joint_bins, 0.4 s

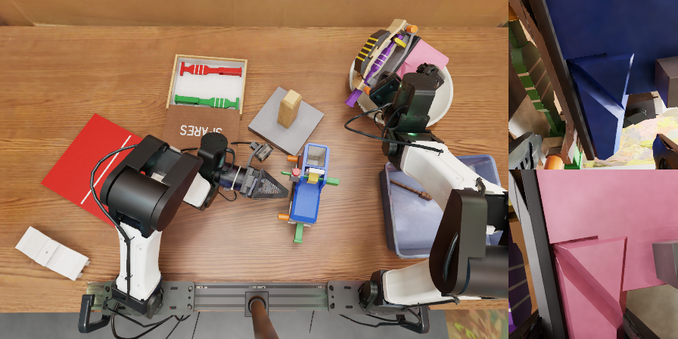R joints -4 98 51 18 8 37, 479 -305 156, 86 -19 -47, -43 -77 -48, 45. L joints -26 124 37 64 82 -57, 228 -46 91, -31 -95 -4, -18 2 98, 66. Camera 55 23 816, 30 -1 -95, 0 -100 1

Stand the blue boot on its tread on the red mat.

135 143 135 139 143 169 0 128 128 128 127 128 128 174
